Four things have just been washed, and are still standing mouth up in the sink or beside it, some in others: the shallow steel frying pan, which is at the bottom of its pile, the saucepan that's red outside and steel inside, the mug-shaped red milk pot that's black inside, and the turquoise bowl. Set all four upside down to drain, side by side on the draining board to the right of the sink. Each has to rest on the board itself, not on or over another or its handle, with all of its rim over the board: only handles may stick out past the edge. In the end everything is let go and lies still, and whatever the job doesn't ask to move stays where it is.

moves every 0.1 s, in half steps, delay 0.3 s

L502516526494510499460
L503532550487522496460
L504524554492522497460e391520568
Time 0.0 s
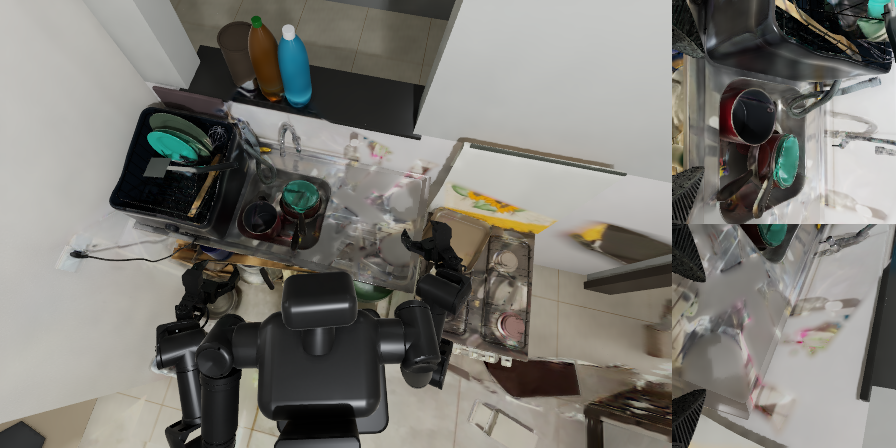C572 R569777348475557579595498531095e563770228 L403779315517557580597503478095e416743185

L506526556492518501470e401512573
L514536557486520502486
L516532558486520502494
L522528557485516506500
L532530556483512510500
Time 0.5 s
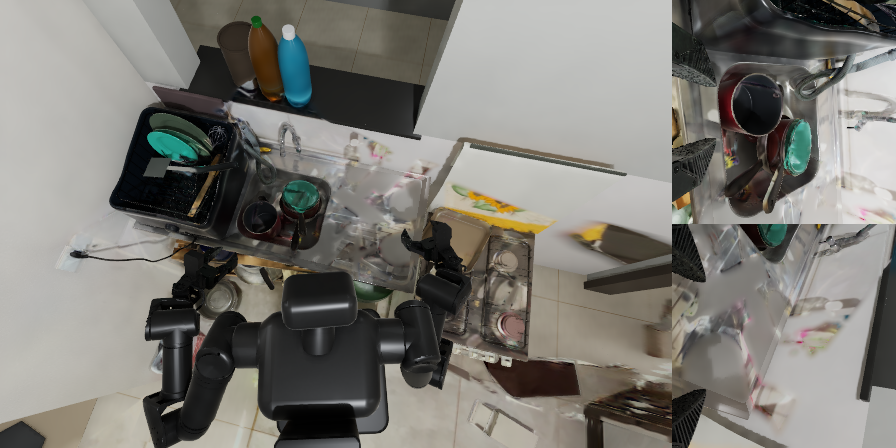C572 R569777348475557579595498531095e563770228 L404787325530564571593498463049e396747199

L538524557485514510500
L544526554484512512500
L544526552482508517500
L549520550486510514500
L549520550490512512500
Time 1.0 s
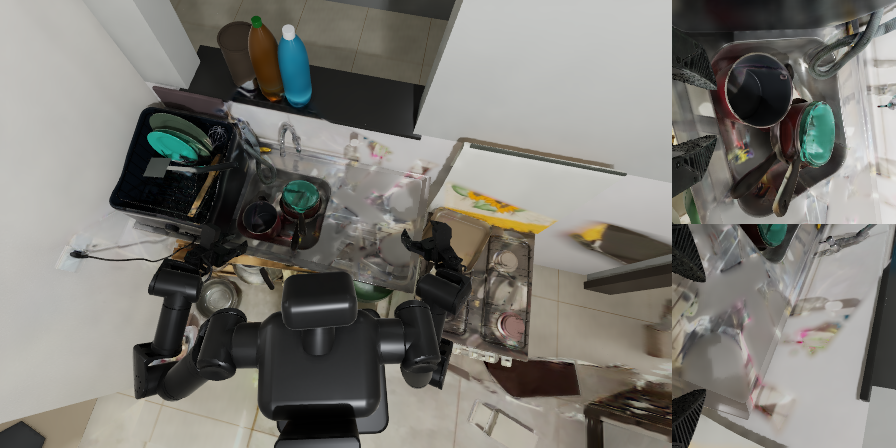C572 R569777348475557579595498531095e563770228 L411797338532577555588498452046e380751226

L549528546488514512500
L547530546488516512500e497478604
L534536542499524504500e466448561
L515542536506530499500
L499540510500520502500
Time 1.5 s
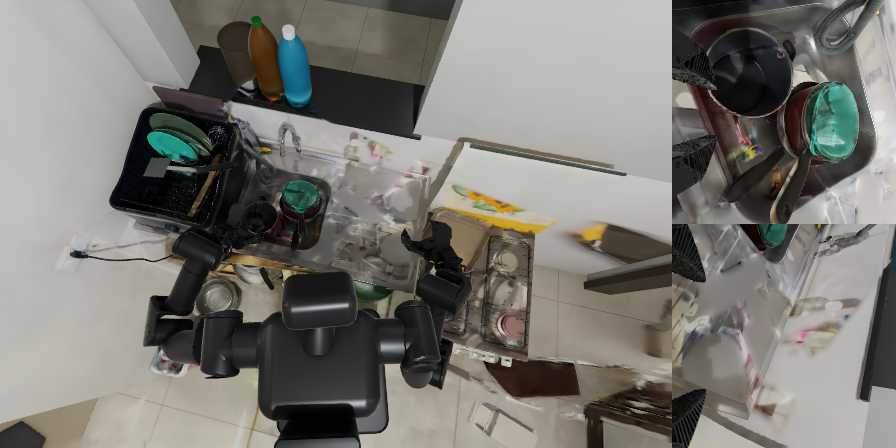C572 R569777348475557579595498531095e563770228 L423805349527587541583500444046e379753254

L500536502498508502500
L505532507
L505536503
L507528505
L505522503
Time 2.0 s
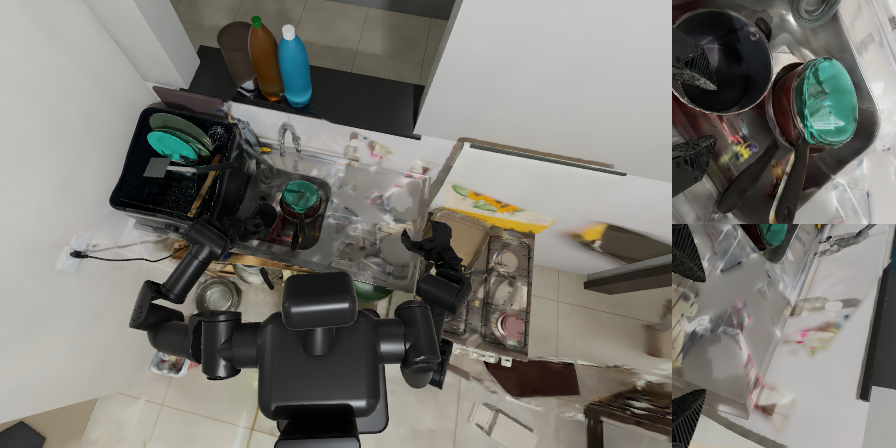C572 R569777348475557579595498531095e563770228 L427813355533587538573502431046e373745261

L505516503500502500500
L504514501
L504512501
L504512501
L505510503
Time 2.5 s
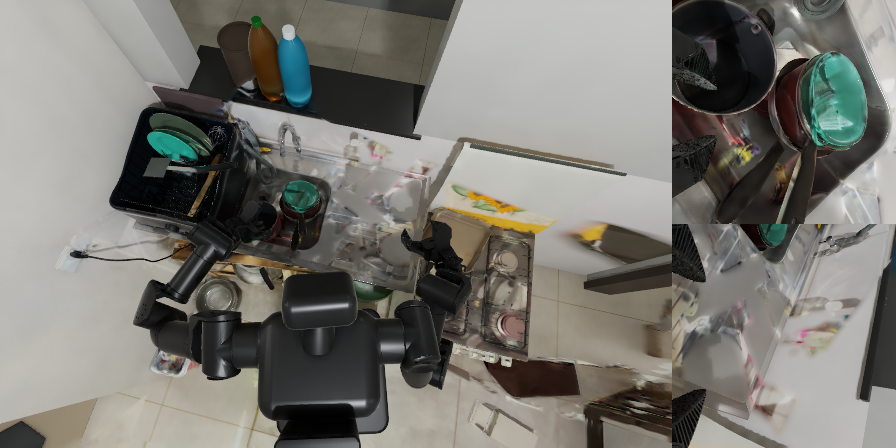C572 R569777348475557579595498531095e563770228 L428819356533587537572502431046e375746262

L505510503
L504508501
L502504500
hold
hold
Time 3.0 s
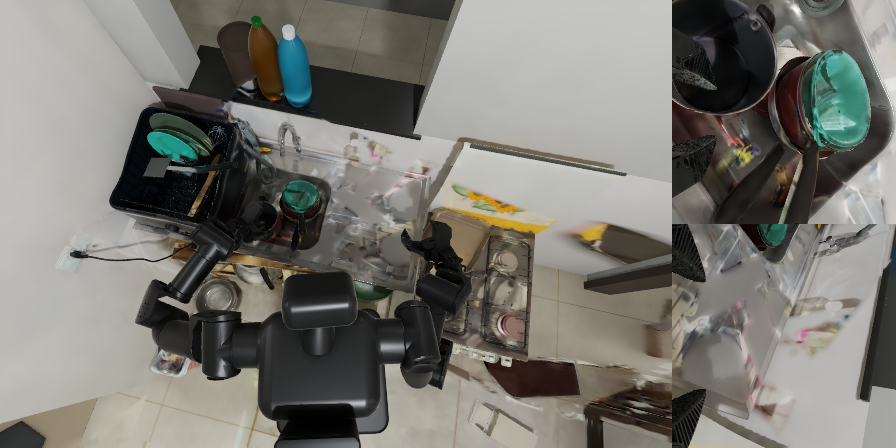C572 R569777348475557579595498531095e563770228 L428822357533587537572502431046e376747262

hold
L507526509499502492500
L510546517496502486500
L503546510495500491500
L503534510
L507530507
L508528503
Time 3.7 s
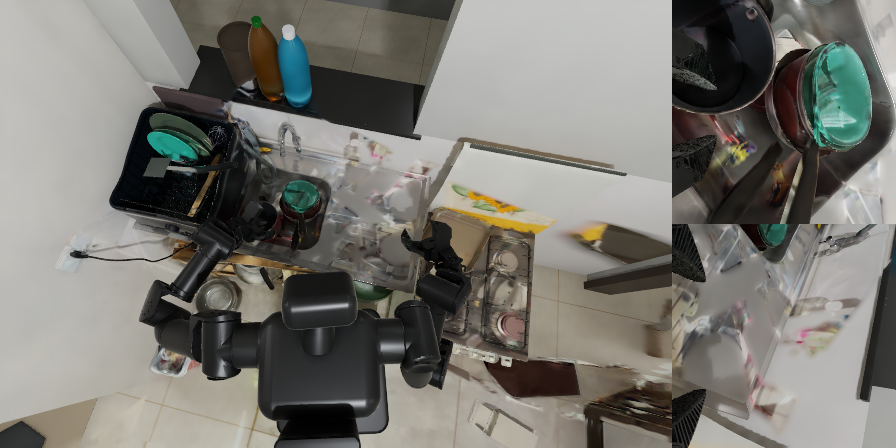C572 R569777348475557579595498531095e563770228 L430828359538585535571497430046e377749263

L507522503
L502514502
L504510501
L503510504
L505510503
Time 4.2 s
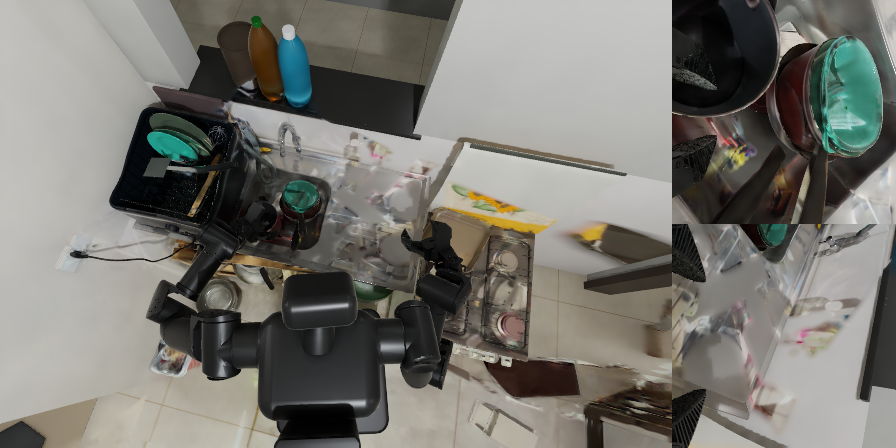C572 R569777348475557579595498531095e563770228 L431835360539585535571496430046e380751265

L502510502
L502508502
L502508502
L502506502
L502504502500500500460
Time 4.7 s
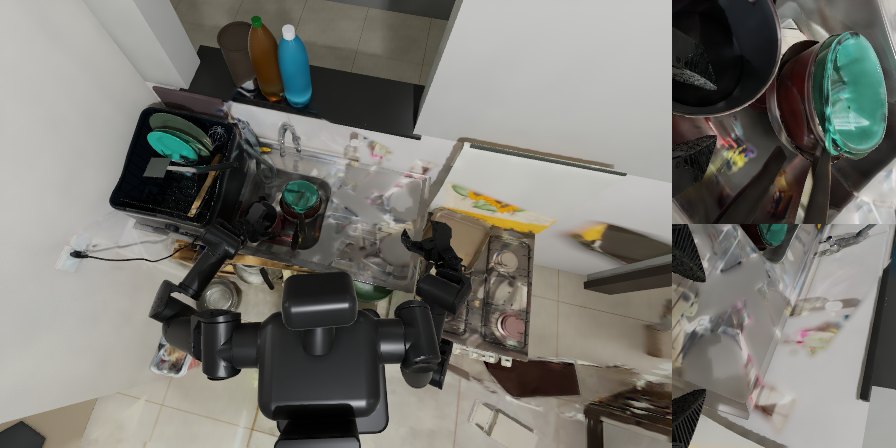C572 R569777348475557579595498531095e563770228 L432837360539585535571496430046e381752265

L500500502500500500460
L500500502500500500464
L500500500500500500483
L501502496500500500492
L501502496500500500492
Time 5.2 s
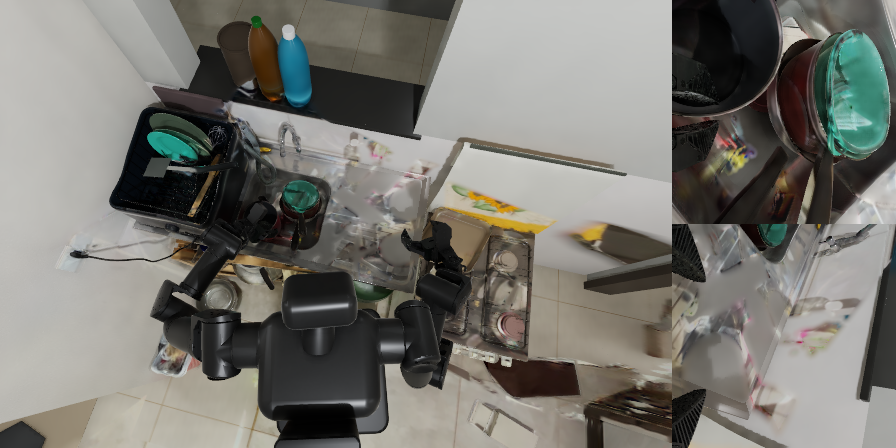C572 R569777348475557579595498531095e563770228 L432838361539585535571496430013e382753265

L501502496500500498492
hold
hold
hold
hold
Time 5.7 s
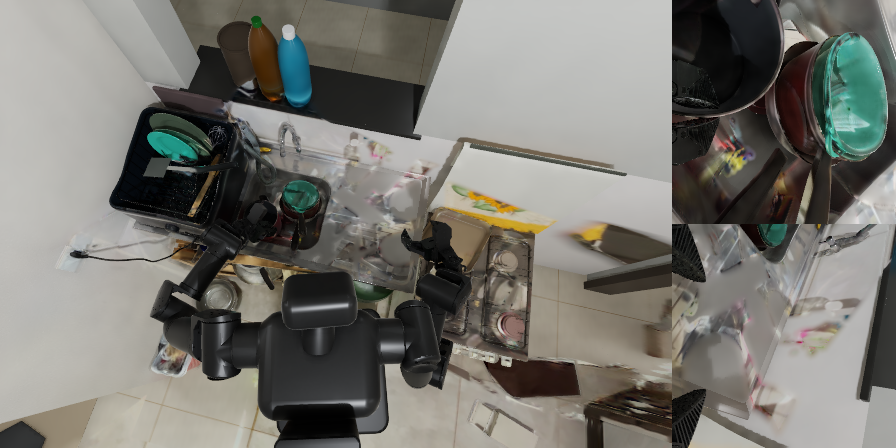C572 R569777348475557579595498531095e563770228 L432838361539585536571497430009e382753265

L502486498
L502470498
L500456502
L495448509
L494432515
Re517494494 L493418519
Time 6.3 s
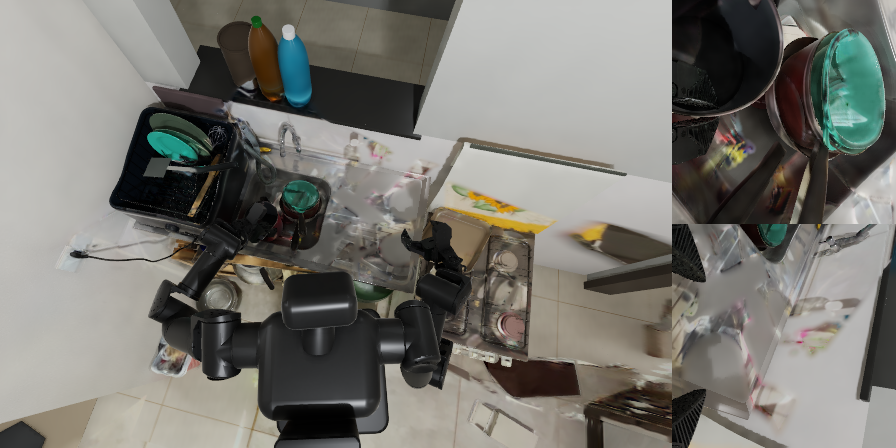C572 R569777348475557579595498531095e563770228 L433835359540585534571494430007e381752265

Re519492491 L491412521506500499494
R506500497 L489414520506500497494
L486414518505498489494
L484414518503496481494
L480418515501496478494
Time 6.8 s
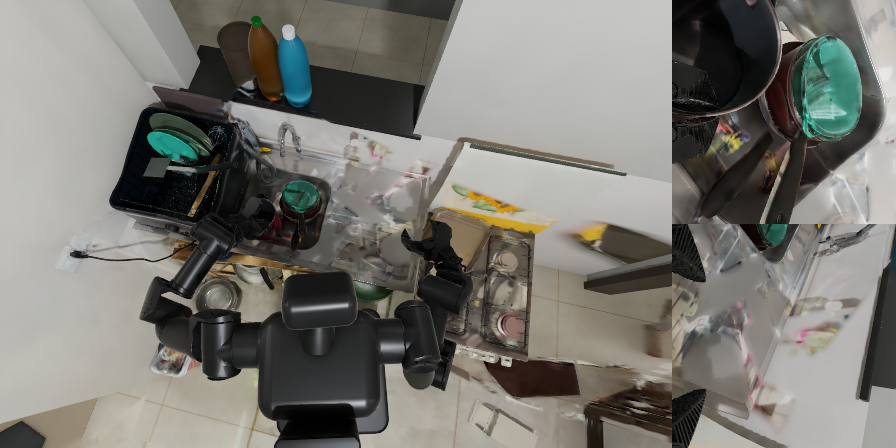C572 R569777348475557579595498531095e565769228 L433821358542585532571492430007e377747265

L481420511498496474494
Re517492494 L483422510496496472494e491490491
Re517492492 L489422508496498472494e495494497
R504500497 L505422503496498472494
R498500500 L512424500492498475494
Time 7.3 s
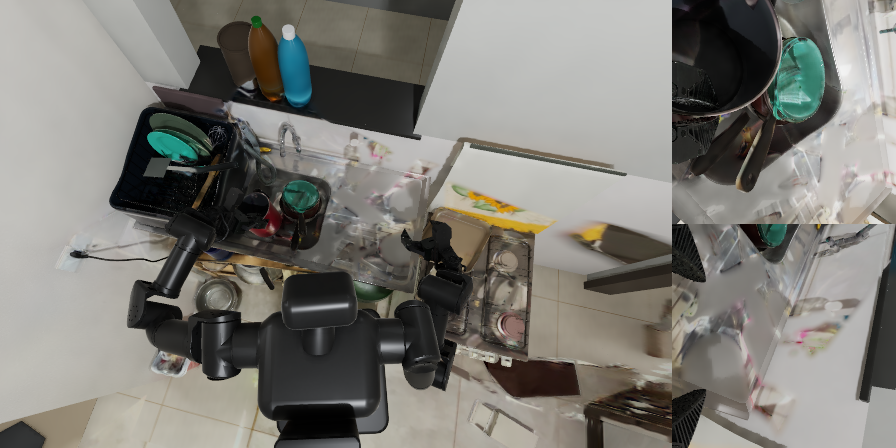C572 R568777348475556579595499531095e565769228 L432802358559576529568474432007e372742264

R500496502499490506460 L518428497491498477494
R503492504495480511460 L526428500493500477494
R520488509497478507460e566480523 L532432499492500475494
R518486510497478507460e566478521 L536434497490498475494
R519488507495478509475 L542438496488498475494
